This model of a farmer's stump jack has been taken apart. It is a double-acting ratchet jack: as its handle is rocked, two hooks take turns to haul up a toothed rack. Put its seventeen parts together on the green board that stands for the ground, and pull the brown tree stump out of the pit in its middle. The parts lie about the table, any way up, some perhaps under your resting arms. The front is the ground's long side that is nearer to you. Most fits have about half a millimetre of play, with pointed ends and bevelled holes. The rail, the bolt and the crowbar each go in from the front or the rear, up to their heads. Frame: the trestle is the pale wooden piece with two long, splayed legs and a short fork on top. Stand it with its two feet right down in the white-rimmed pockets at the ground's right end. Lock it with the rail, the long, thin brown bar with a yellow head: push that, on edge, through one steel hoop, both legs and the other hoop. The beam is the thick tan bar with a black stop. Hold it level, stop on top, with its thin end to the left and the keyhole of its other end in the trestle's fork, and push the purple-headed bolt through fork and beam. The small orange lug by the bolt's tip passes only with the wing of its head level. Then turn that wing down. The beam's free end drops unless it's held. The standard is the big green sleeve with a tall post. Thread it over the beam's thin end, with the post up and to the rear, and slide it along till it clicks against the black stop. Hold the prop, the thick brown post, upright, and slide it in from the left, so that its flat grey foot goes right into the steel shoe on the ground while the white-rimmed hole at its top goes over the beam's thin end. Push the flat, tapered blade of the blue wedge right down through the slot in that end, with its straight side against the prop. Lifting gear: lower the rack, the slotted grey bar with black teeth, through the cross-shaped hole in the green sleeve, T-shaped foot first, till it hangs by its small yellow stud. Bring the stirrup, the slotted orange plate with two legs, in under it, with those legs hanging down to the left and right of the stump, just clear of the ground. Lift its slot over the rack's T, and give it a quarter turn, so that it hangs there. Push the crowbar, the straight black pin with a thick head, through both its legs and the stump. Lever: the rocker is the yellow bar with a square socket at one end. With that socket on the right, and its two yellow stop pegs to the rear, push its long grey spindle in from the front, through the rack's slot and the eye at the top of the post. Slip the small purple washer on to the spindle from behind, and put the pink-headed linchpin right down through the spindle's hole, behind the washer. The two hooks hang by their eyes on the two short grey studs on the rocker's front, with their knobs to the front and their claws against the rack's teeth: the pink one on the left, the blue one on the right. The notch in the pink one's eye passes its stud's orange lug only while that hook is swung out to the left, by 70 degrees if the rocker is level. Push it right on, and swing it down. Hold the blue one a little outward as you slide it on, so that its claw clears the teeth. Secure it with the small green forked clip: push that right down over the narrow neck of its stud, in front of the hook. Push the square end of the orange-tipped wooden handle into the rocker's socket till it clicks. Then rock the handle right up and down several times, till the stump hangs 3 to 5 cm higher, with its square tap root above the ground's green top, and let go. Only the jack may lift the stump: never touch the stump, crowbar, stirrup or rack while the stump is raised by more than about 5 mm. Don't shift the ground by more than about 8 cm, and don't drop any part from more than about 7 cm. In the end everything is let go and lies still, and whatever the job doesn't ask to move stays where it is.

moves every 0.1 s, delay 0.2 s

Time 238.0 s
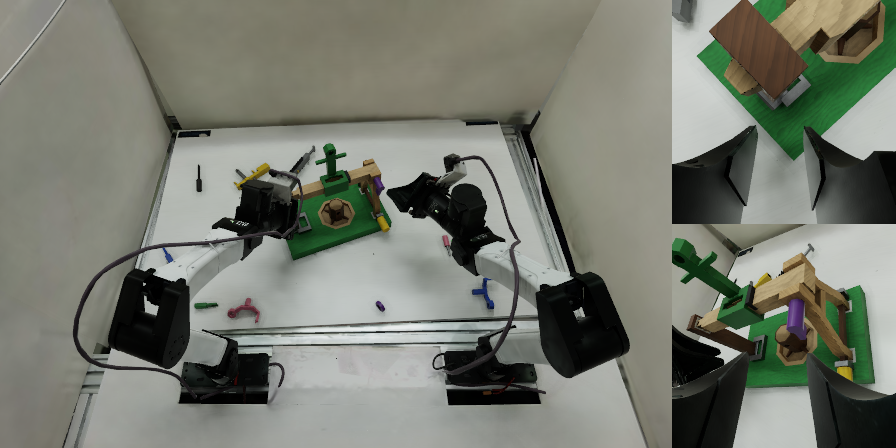C558 R533682393442512581569560541046 L462711385538567564590490457038

R520496501514480481500 L508493500512534488500
R520498502515480482500 L507496500514533487500
R520500503515480483500 L506496500516532487500
R520504504516480485500 L506495501518531486500
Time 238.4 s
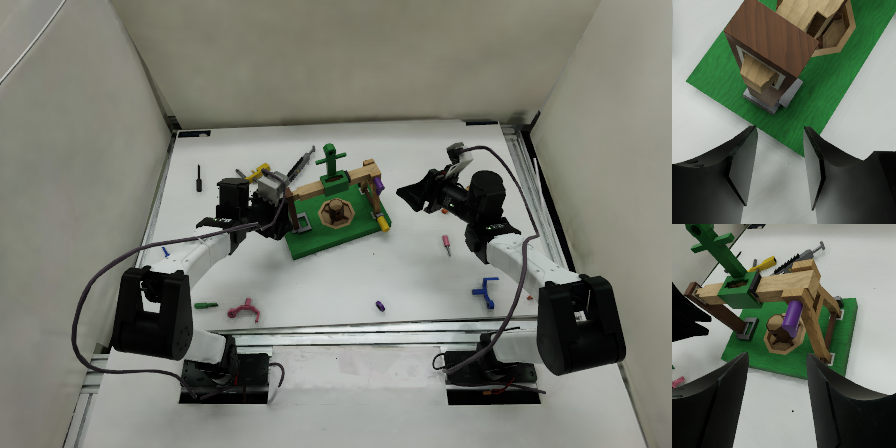C558 R537678392428510569566543562046 L461710386559558556576485436038

R521505504516480486500 L506493502520530486500
R521504504517480488500 L506493503522529485500
R521501504518481489500 L505494503523527485500
R521501505518483492500 L504497504522525485500
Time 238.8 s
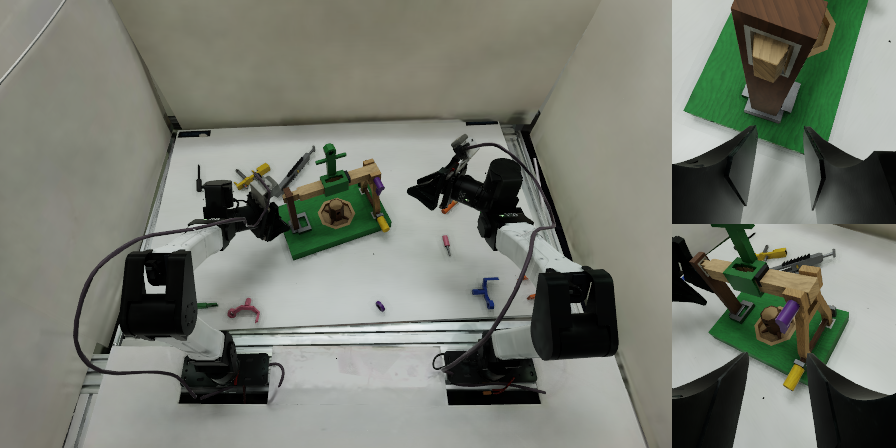C558 R542677392417508555555525580046 L460712389576544548558487420038

R521503505516486493500 L504498504521522487500
R518504506512490495500 L504496503518518489500
R515504507509494496500 L504494501514514491500
R513504507505497497500 L504493500511511493500
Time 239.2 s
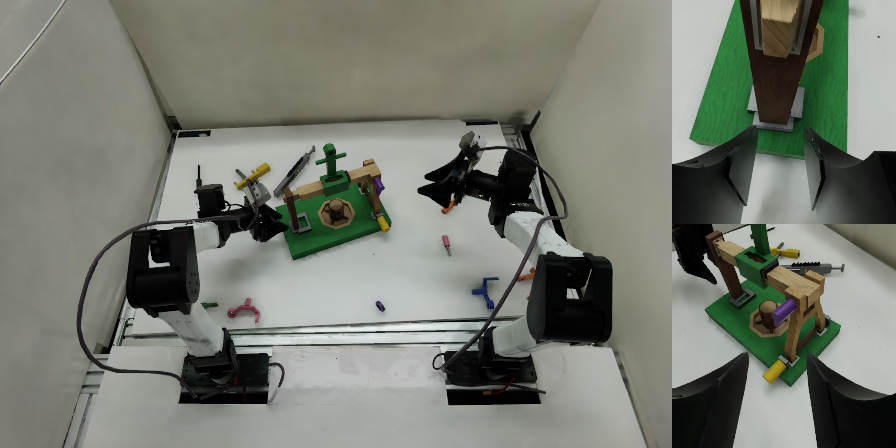C558 R546675392409505541541508591046 L459716391587530540544493410038

R512505508503500498500 L503495500508509494500
R513507510 L502498500506507495500
R513508511500502498500 L501499501504507495500
R514507512500503498500 L501499501504506495500
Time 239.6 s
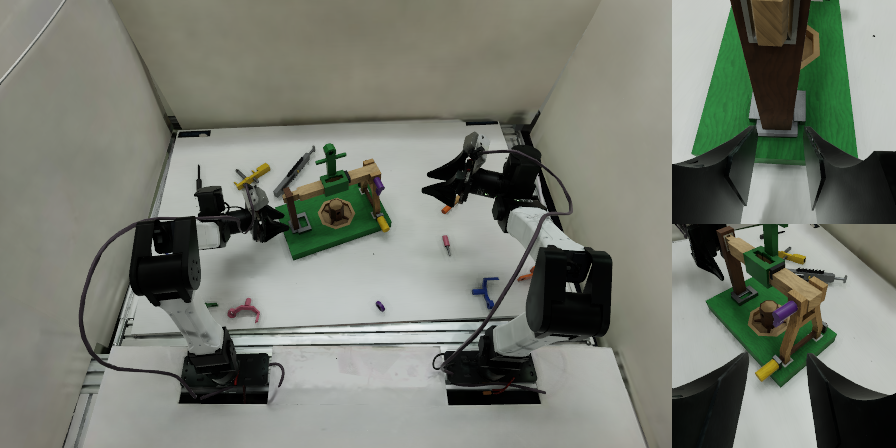C558 R547675392406503535535502594046 L460717392590524537538497408038

R513506512500503498500 L500497501504506495500
R512507510499504499500 L500493501505505496500
R511509509498504499500 L500490501504505496500
R511509509497505499500 L501489501504504496500
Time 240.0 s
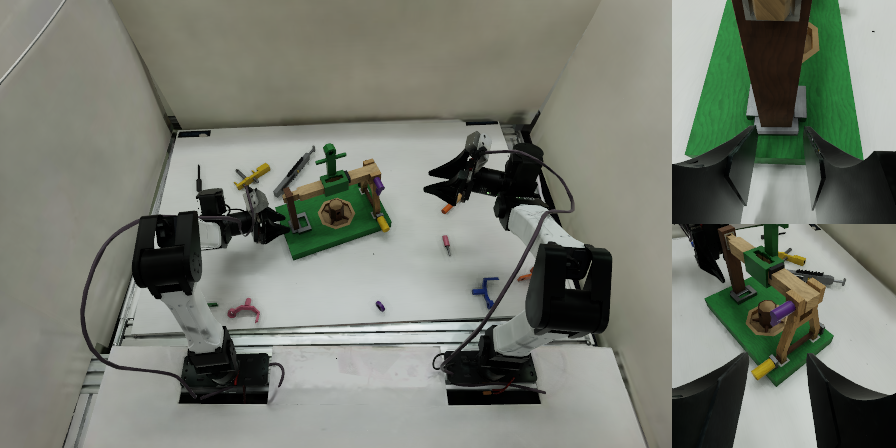C558 R548674392406502534534499594046 L460720392591523535537496407038

R511509510497505499500 L501490500504504496500
R510509510497505499500 L501490500503504497500
R509508509497505499500 L500492499502504497500
R506506506498504499500 L500495499501503498500
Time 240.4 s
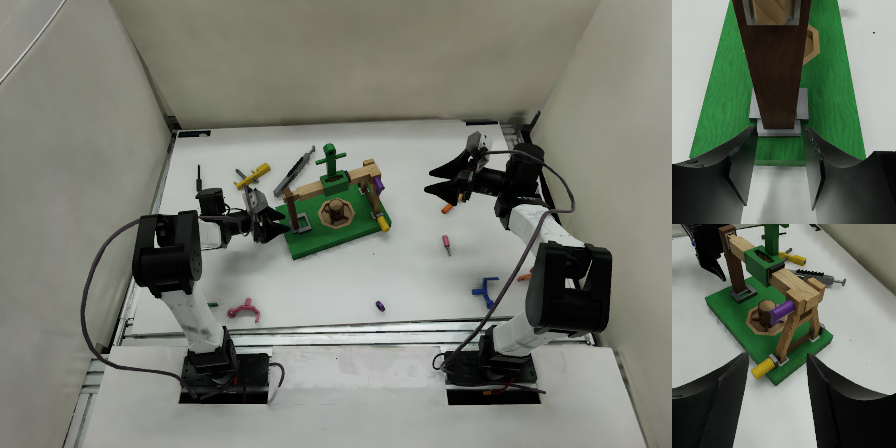C558 R549675393406503534534499594046 L460719393592521534536499407038

R503502504499503499500 L501498498
R502500503 L501502497
R501500502 L501503497
L500503498
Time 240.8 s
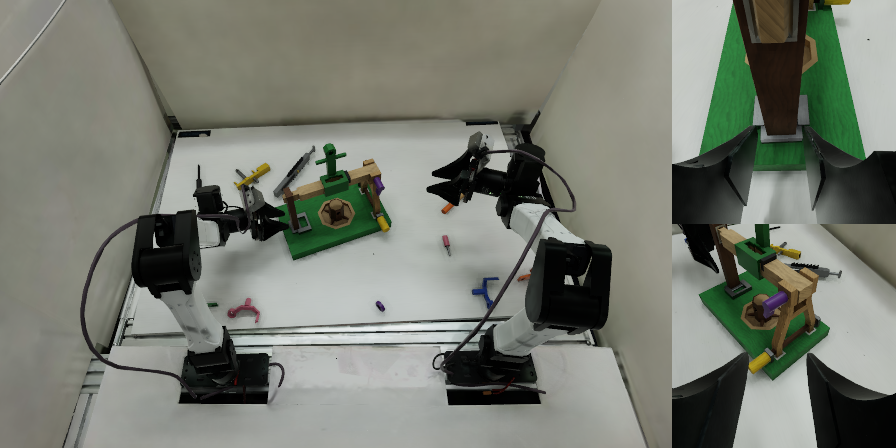C558 R550676394407504537537501593046 L460717393593518532533500406038

L500502499
hold
hold
hold
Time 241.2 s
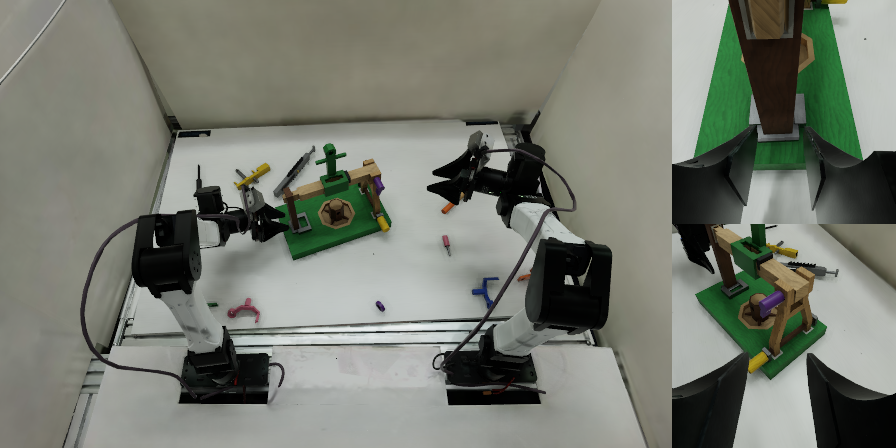C558 R550676395407504537537501593046 L460717392593519532533499406038

L503500502500499500462
L507500504500499500462
L508500505500499500475
L508501506
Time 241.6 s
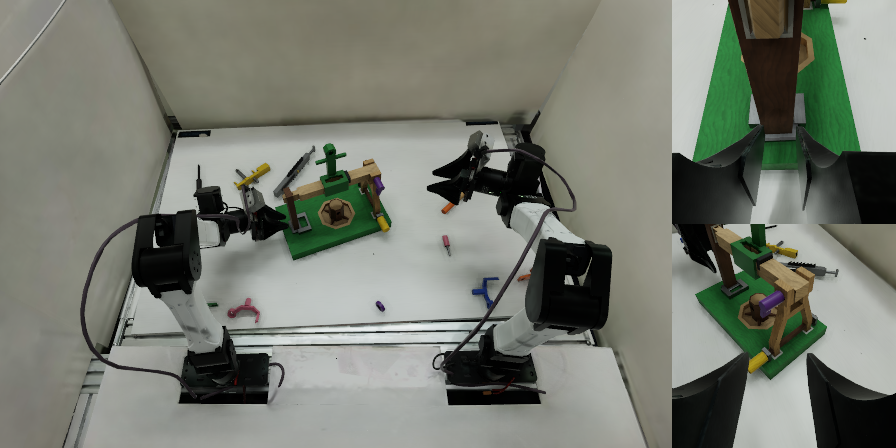C558 R550676395407504537537501593046 L460717393593518532533499406000

L509501506499497501500
L508501507499497501500
L508501507500496501500
L508502506499497501500
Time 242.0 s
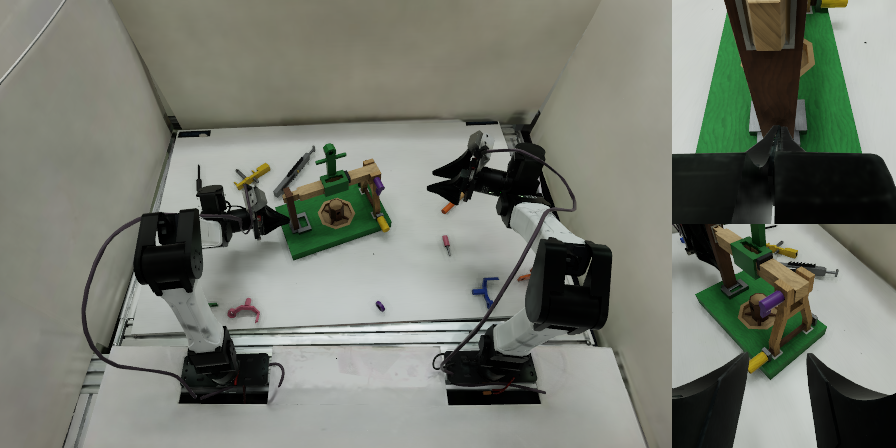C558 R550676395407504537537501593046 L463717394593518532532499405000

L508502506499497501500
L509503506499497501500
L510503506499497501500
L510502506499497501500
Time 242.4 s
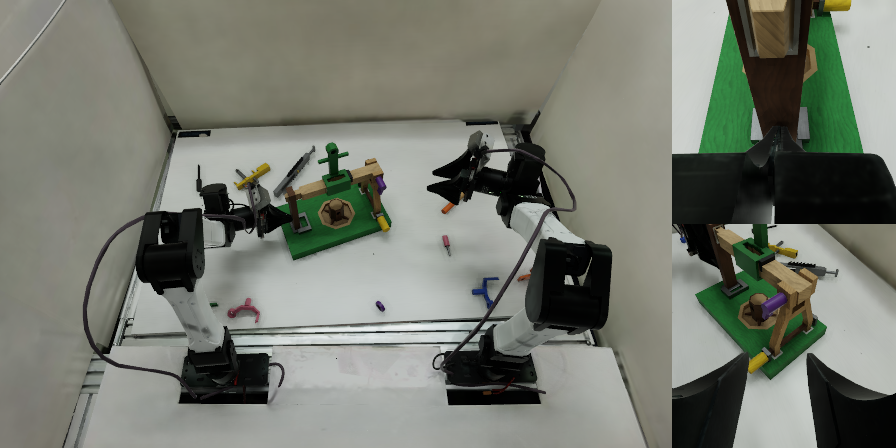C558 R550676395407504537537501593046 L464717395593518532533499405000

L511502505
L512502505
L510502504
L507502503
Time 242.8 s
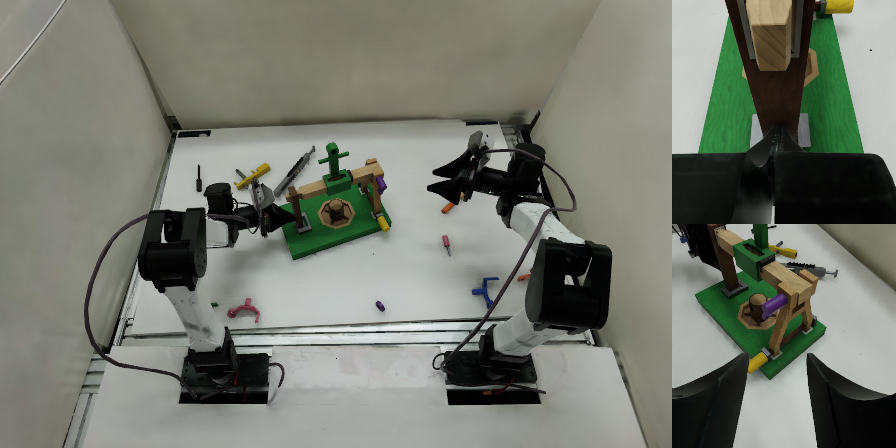C558 R551676395407504537537500593046 L467717395593518532533499406000

L504502503
L504502502
L504502502
L503502502
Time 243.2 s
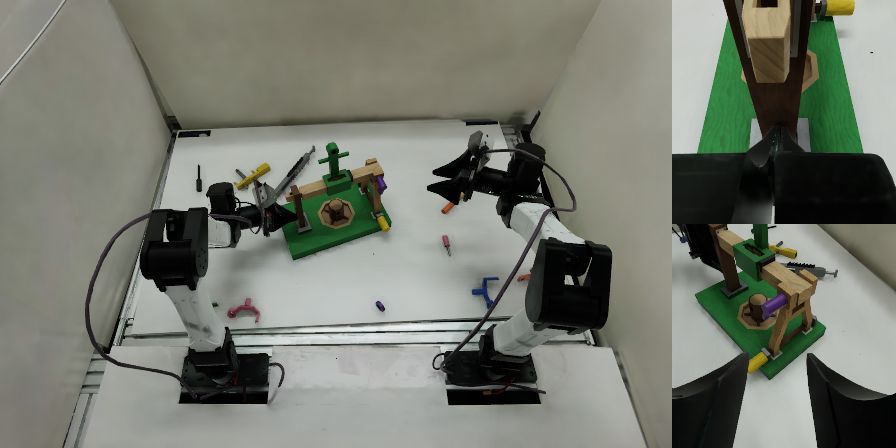C558 R551676395407504537537500593046 L467717396593518533533499406000

L503502502
L502502501
L503502501
L503502501
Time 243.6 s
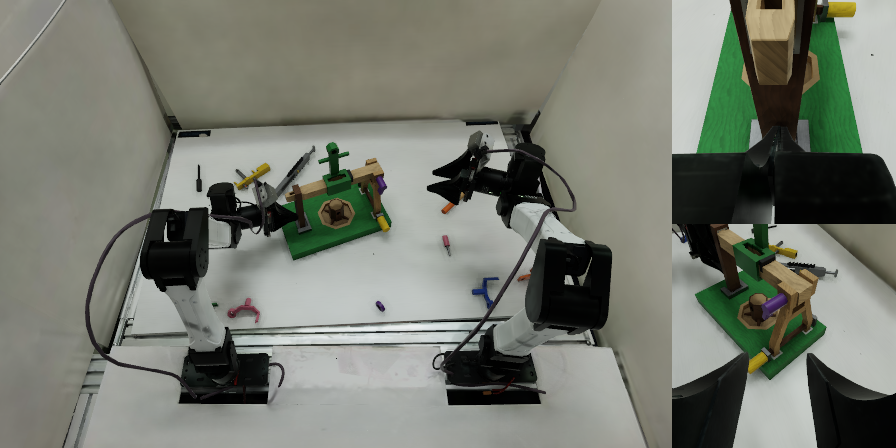C558 R550676395407504537537501593046 L468717396592518533534498406000

L503502501
L502502501
L503502501
L503502501
L503502501
L503502501
L492505495497500501536
L481508488494499501536
L467506486490494502530
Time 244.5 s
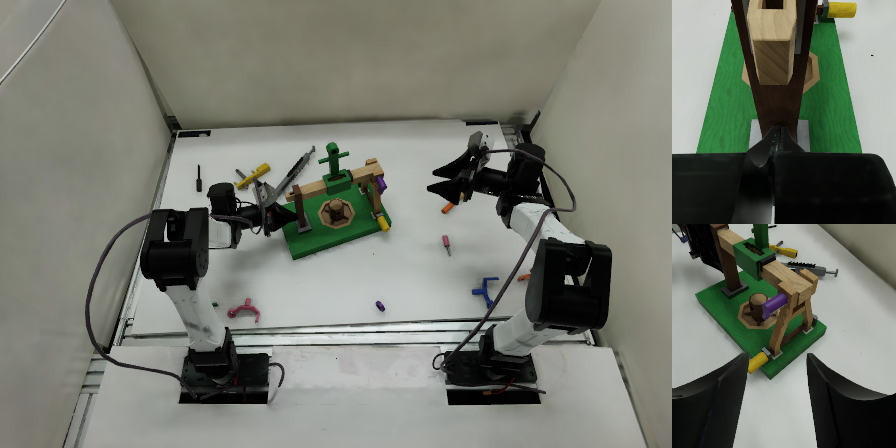C558 R550677395407504537537501593046 L467717396592519534535498407006

L455502485487489502500
L461496488491490502500
L464493489490488503500
L467497488488486504500
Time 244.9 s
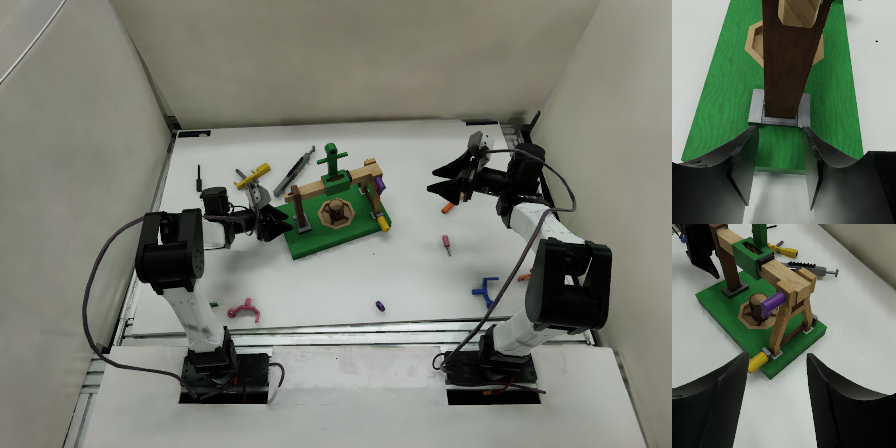C558 R550676395407504537537501593046 L458720394588524540544489411036

L463500486484482504500
L458500486483479505500
L457500486481479505500
L459502485480478504500
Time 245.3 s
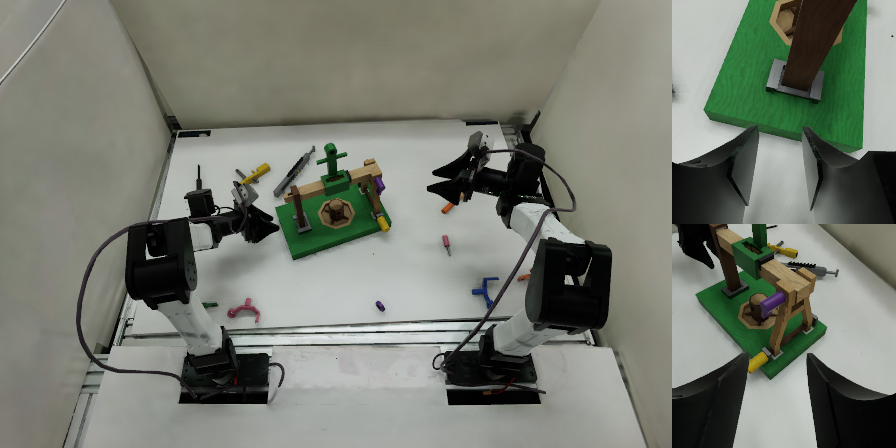C558 R550677395407504537537501593046 L449719392580533549557483419036

L459503485479478503500
L459501486480477503500
L458499487481477503500
L458496489482477504500
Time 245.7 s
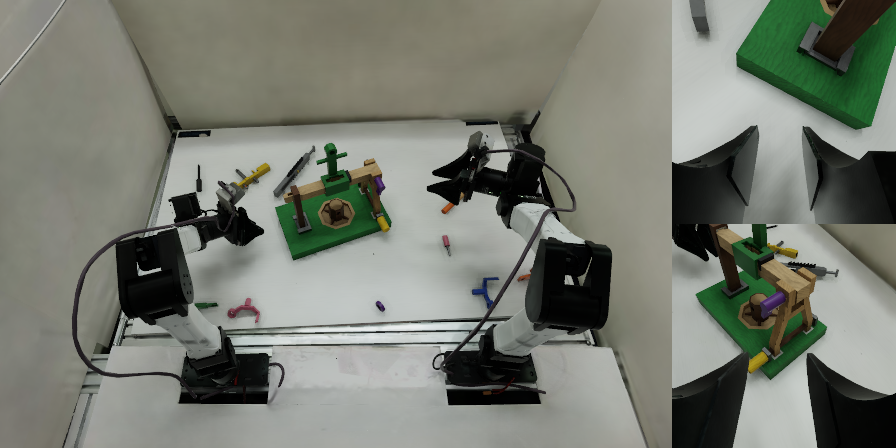C558 R550677395407504537537501593046 L438721389567547557573473437036

L457493491483477504500
L457492491483477504500
L457492489483477504500
L457492488483476504500
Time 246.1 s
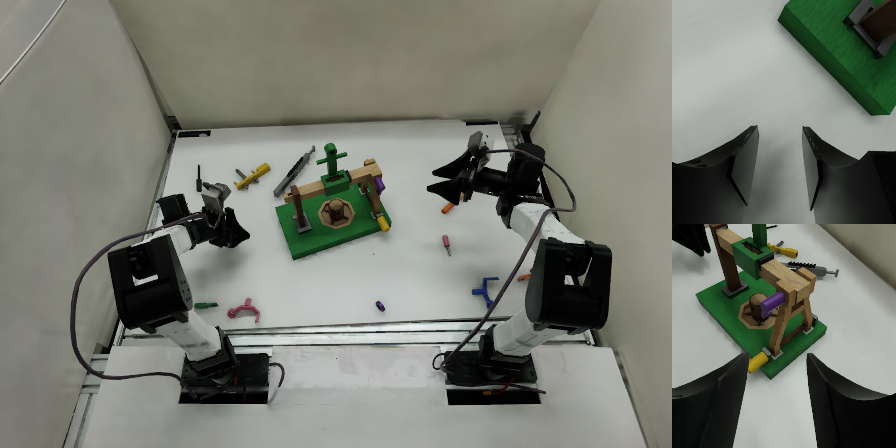C558 R550677395407504537537501593046 L427723386552560561585468459036

L457492487483476504500
L457491487483476504500
L456491487484476504500
L456492486483476504500
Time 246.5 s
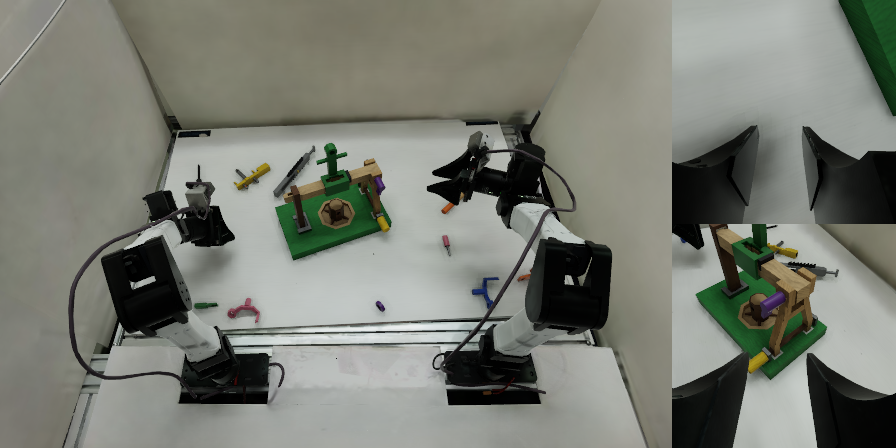C558 R550677395407504537537501593046 L416723383536572559593468484036

L457495484483476504500
L457497483482476504500
L457499482481475504500
L457499481481475504500
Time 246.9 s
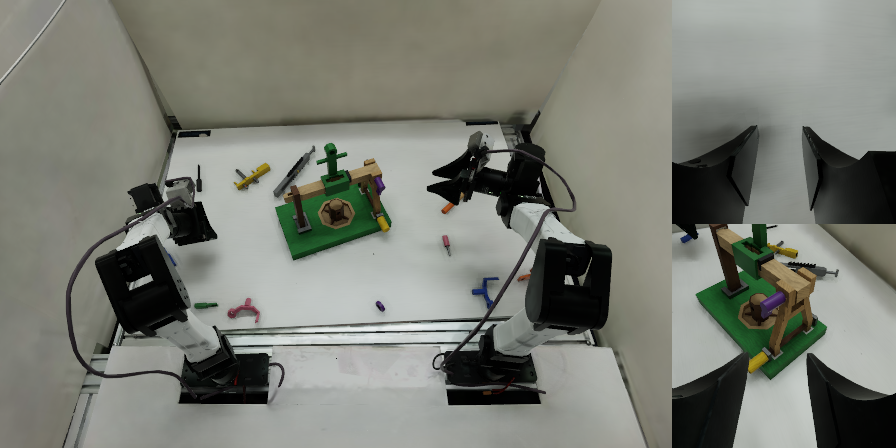C558 R550677395407504537537501593046 L404721382518582555596473508036

L457498481481475504500
L457497480482475504500
L457497479482475505500
L457497478482475505500
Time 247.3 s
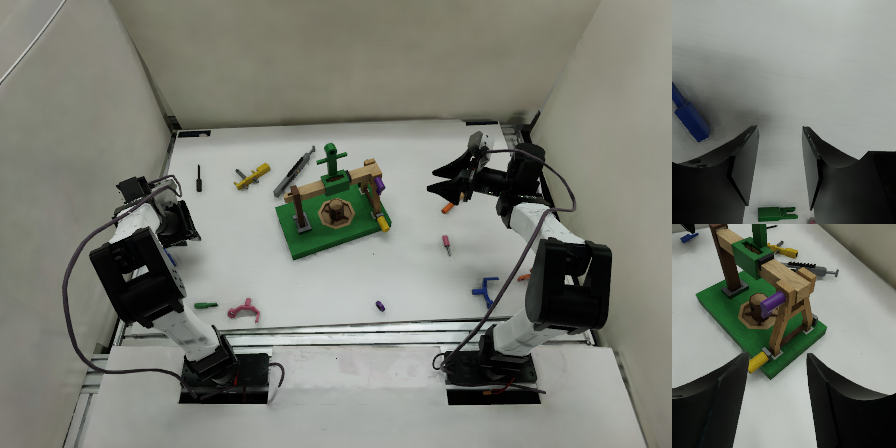C558 R550677395407504537537501593046 L393722379503590543593481532036

L459496483485478506500
L463495488488482505500
L468494491492485504500
L475494492494488503500
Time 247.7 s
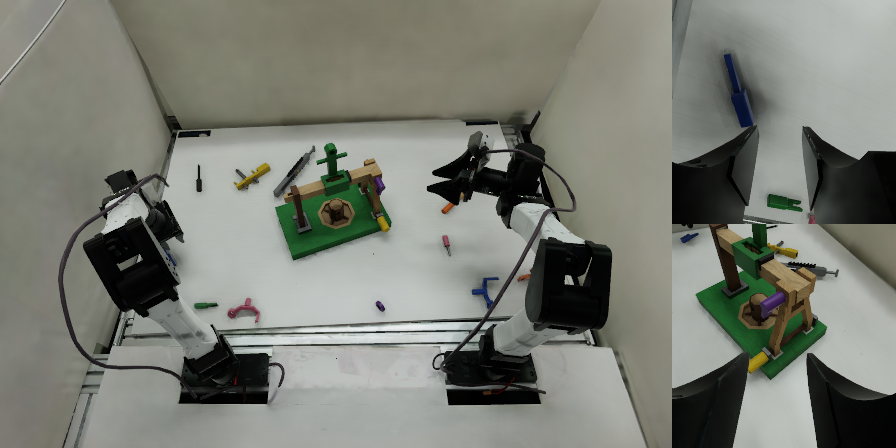C558 R550677395407504537537501593046 L382722377490595530585493552036

L482498489495491502500
L488501488496494500500
L492504488496495499500
L493505488496496499500
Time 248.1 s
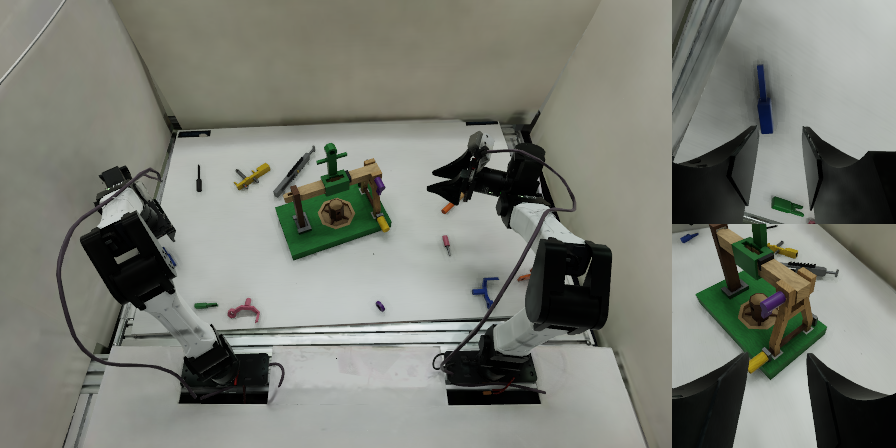C558 R550677395407504537537501593046 L377723377485596525581498558036

L493506488496496499500
L493507488496496498500
L494506489497496498500
L494504490498497499500
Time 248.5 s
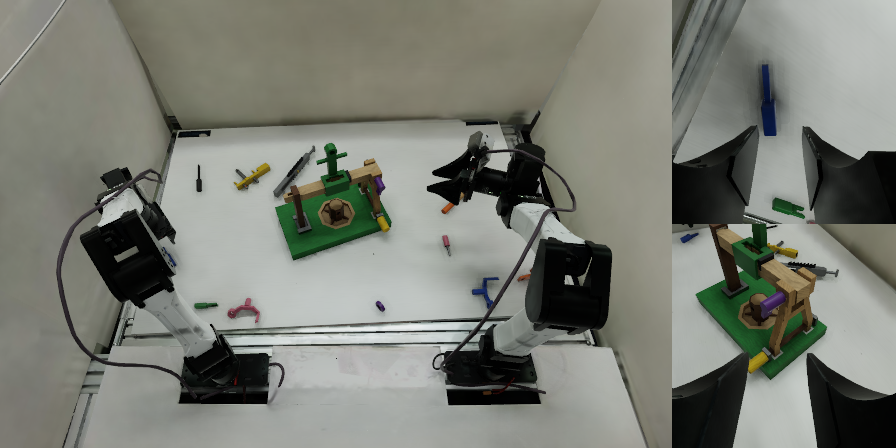C558 R550677395407504537537501593046 L377725376485596523581499559036

L494501490498497499500
L494500490499497499500
L495500490498497499500
L495500490498497499500
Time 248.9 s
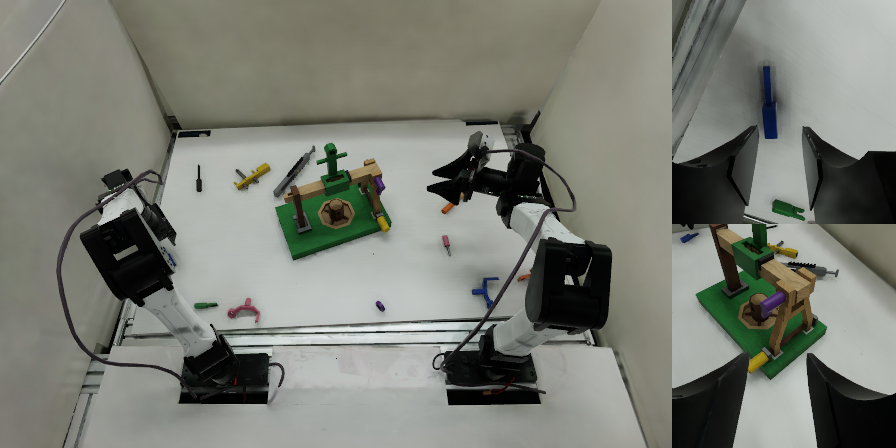C558 R550677395407504537537501593046 L377726376485596522580499560036

L496500491
L499500493
L501500495
L502500497
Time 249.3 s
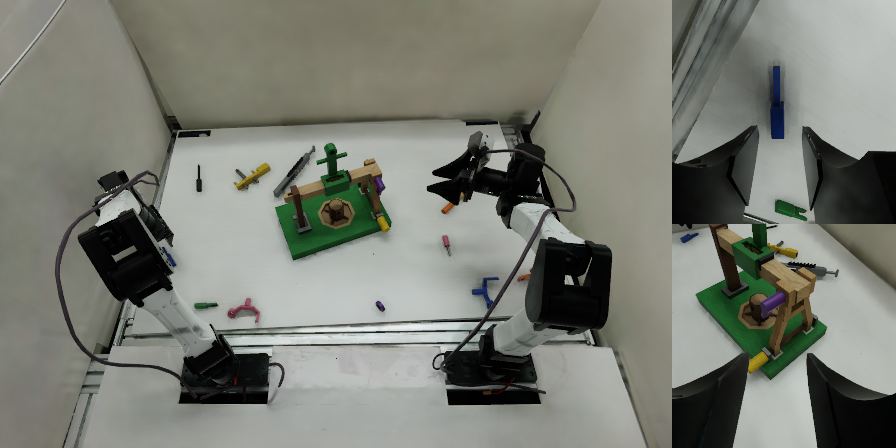C558 R550677395407504537537501593046 L375726375484596521579499562036

L502499498
hold
hold
hold
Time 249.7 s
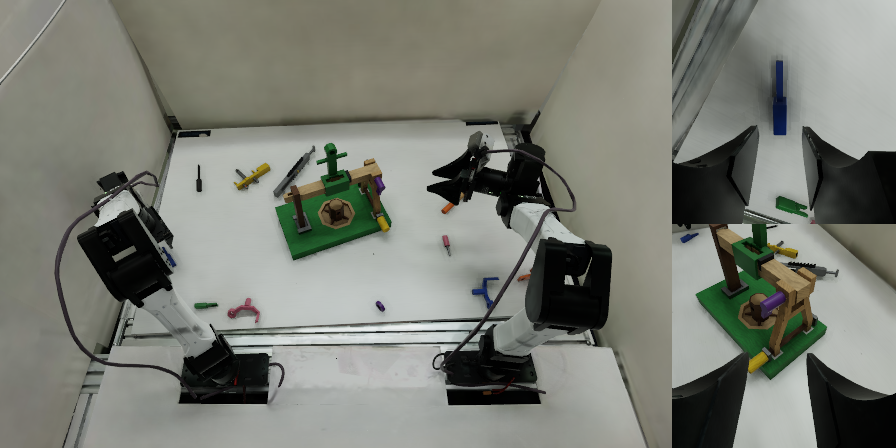C558 R550677395407504537537501593046 L376726374485597519579500562036

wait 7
L498507503503502501500
L497514504504503502500
L497515504504503502500
L498516503503503501500
L497513504503503501500
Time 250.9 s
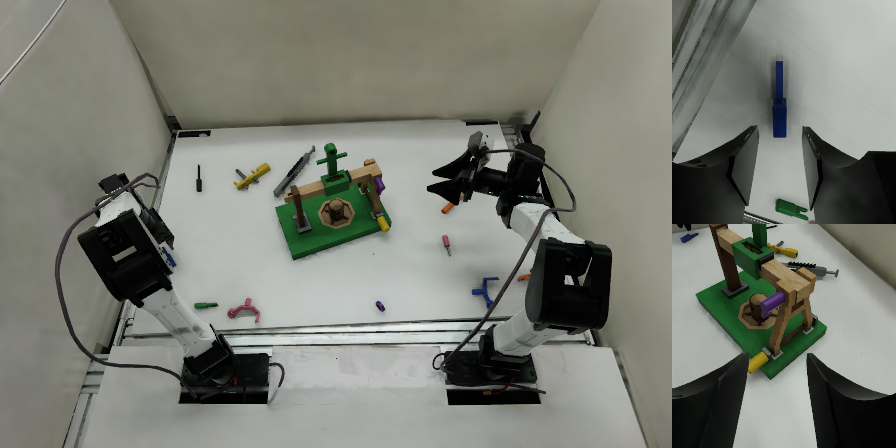C558 R550677395407504537537501593046 L376729373485597520579500562036

L498515503502503501500
L499516500
L500515500500503499500
L500516499
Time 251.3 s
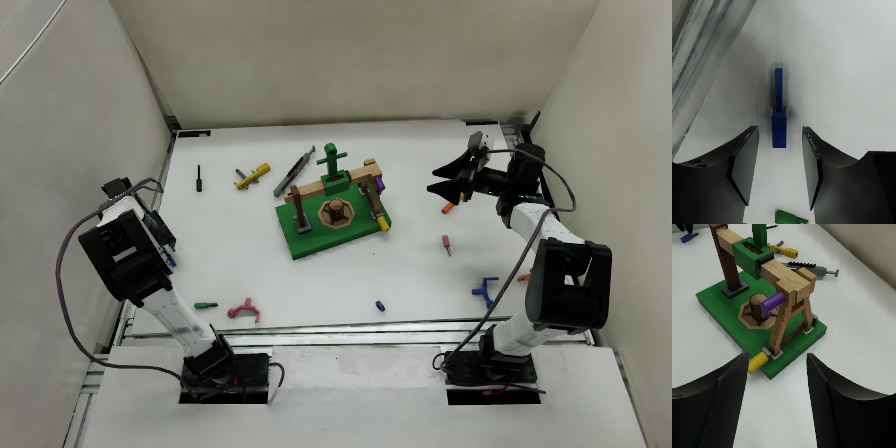C558 R550677395407504537537501593046 L376731374484596522579499562036

L500516499499503499500
L501516498499503499500
L501513498
L501511498
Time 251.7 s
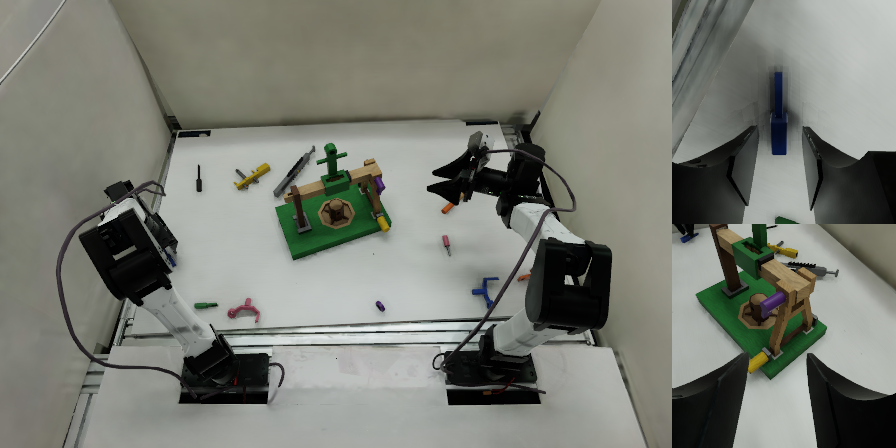C558 R550677395407504537537501593046 L376733373484596521579499562036

L500509499
L500508500
L500507499
L500508499
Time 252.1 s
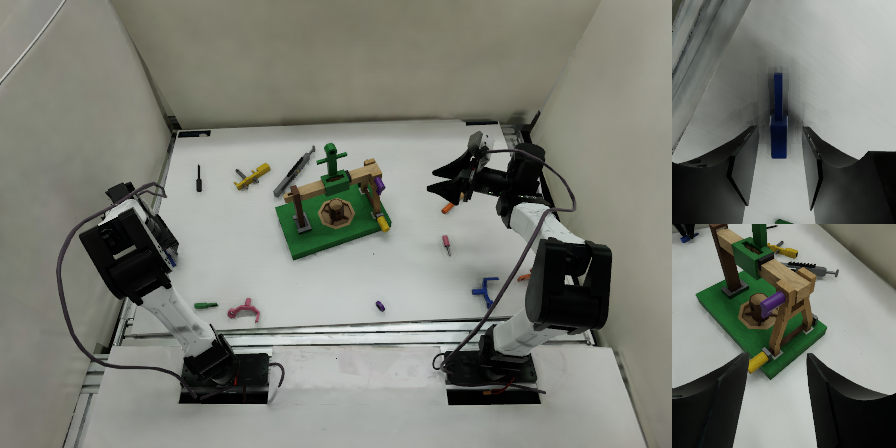C558 R550677395407504537537501593046 L376734373484596521579499562036

L500507499
L501505499
hold
hold
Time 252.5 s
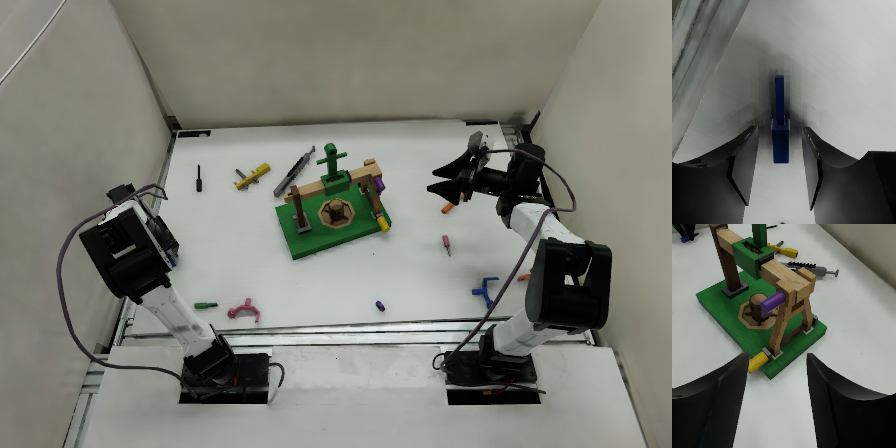C558 R550677395407504537537501593046 L376736373485597520580500560036

L501499502
L501498501
L500498501
hold
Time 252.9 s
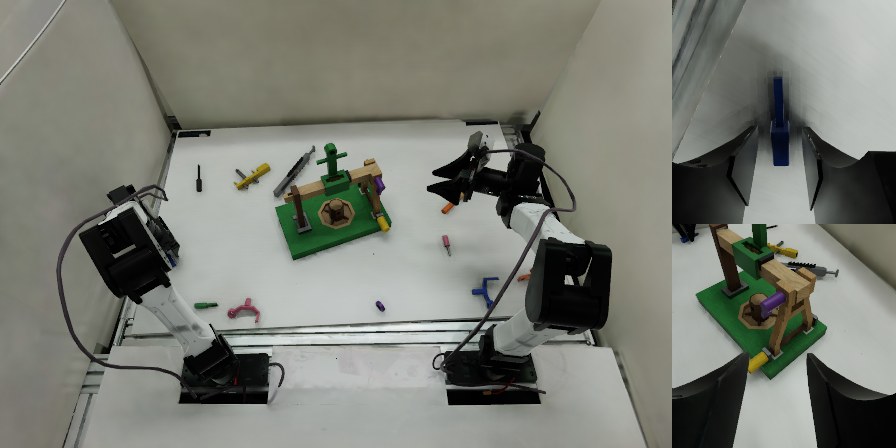C558 R550677395407504537537501593046 L376736373485597521580499559036

R496501495495500500500 L500499501500499500464
R492502490490499500500 L500499501500500500464
R488503486486499500500 L500499501500500500477
R486501484485499500500 L500499501500500500488
